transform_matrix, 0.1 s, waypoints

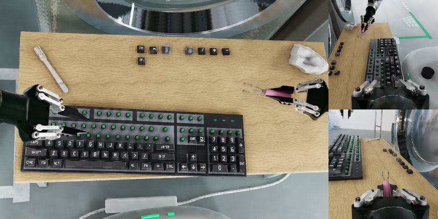R 436 -243 408, 28 89 -36, 96 -26 10, 14. L 343 184 513, -5 -79 -61, -100 6 0, 23. Camera 149 196 1235, 29 -21 -94, -8 -98 19
right matrix: 0.004 0.959 0.284 0.436 0.379 -0.265 0.887 -0.243 0.925 0.104 -0.364 0.408; gripper: 0.014
left matrix: -0.038 -0.998 -0.050 0.343 -0.610 0.063 -0.790 0.184 0.791 0.000 -0.611 0.513; gripper: 0.023

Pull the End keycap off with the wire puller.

right matrix: -0.152 0.969 0.195 0.439 0.504 -0.093 0.859 -0.233 0.850 0.229 -0.474 0.441; gripper: 0.000
left matrix: -0.039 -0.998 -0.057 0.337 -0.613 0.069 -0.787 0.162 0.789 0.004 -0.615 0.505
